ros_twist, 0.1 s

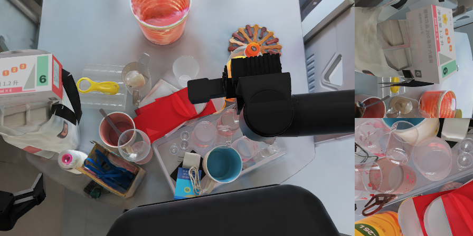R 333 -172 162, -8 -12 -99, 99 -8 -7, 60. L 250 337 258, 77 -20 -60, -25 -97 0, 107. Camera 159 20 898, 23 -3 -97, -14 -99 0

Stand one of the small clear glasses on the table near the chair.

right_twist: {linear: {x: 0.000, y: -0.013, z: -0.058}, angular: {x: -0.08, y: -0.01, z: -0.06}}
right_gripper: {position: 0.060}
left_twist: {linear: {x: 0.000, y: 0.000, z: 0.000}, angular: {x: 0.00, y: 0.00, z: 0.00}}
left_gripper: {position: 0.107}
